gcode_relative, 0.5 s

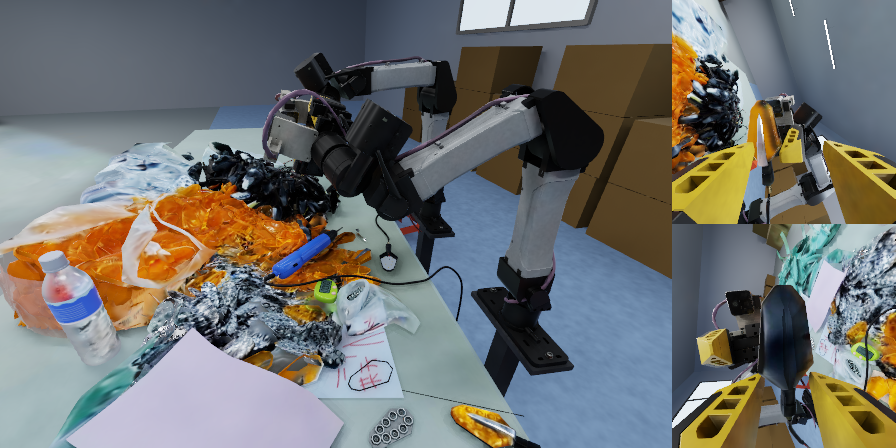R 376 3 347, 23 93 -29, 22 -34 -92, 44. L 397 61 379, 28 -94 19, -32 9 94, 70. Camera 421 641 503, -11 -87 -49, -99 13 -1

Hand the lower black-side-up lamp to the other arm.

T1 G91 G1 X0.0 Y-0.2 Z0.5 A0.2 B0.1 C0.0 S33.4
T2 G91 G1 X-0.5 Y-1.3 Z0.4 A0.1 B0.2 C-0.4 S70.6
